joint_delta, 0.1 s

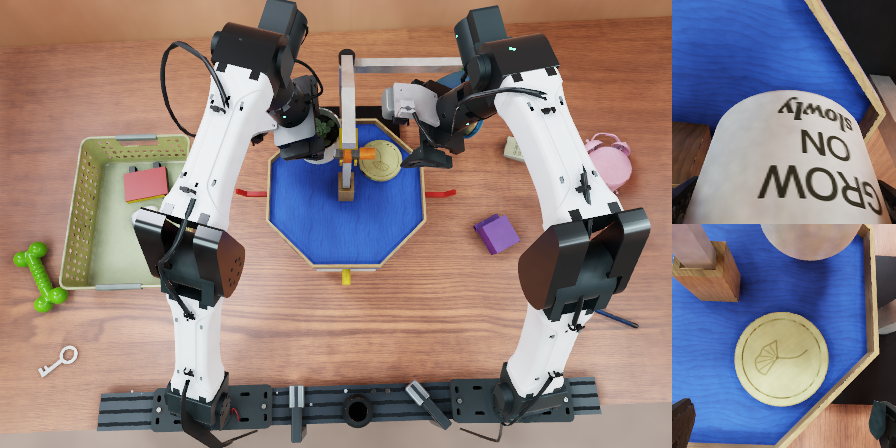R joints 11 119 114 -77 -35 -78, 405 -82 202, 3 58 -82, 100 0 4, 86. L joints -18 128 133 -86 17 -114, 422 65 193, 6 -33 -94, 100 9 3, 78. Camera 33 31 895, 32 0 -95, -2 -100 -1

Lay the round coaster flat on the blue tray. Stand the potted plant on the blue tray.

R500500500500500500499 L501486444542497501459
